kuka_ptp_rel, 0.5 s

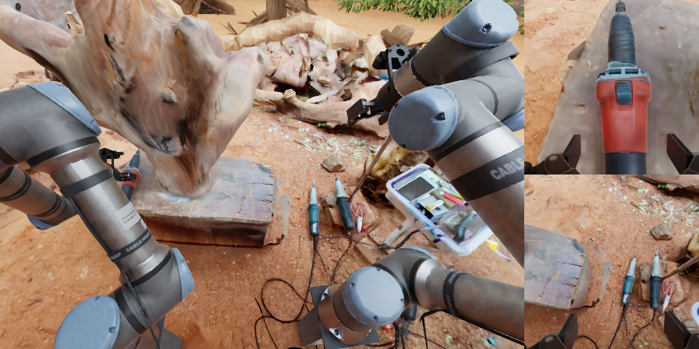R joints -72 -54 -112 -78 81 15, 374 -358 545, 47 0 -88, 2 -100 1, 88. L joints -53 -130 -117 2 73 33, 627 501 71, 50 0 -87, 0 -100 0, 88. Camera -100 6 891, 66 -13 -74, -12 -99 6

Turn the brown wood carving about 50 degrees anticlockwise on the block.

L: PTP_REL {A1 1.18, A2 4.13, A3 -2.43, A4 -2.04, A5 -0.48, A6 1.13}
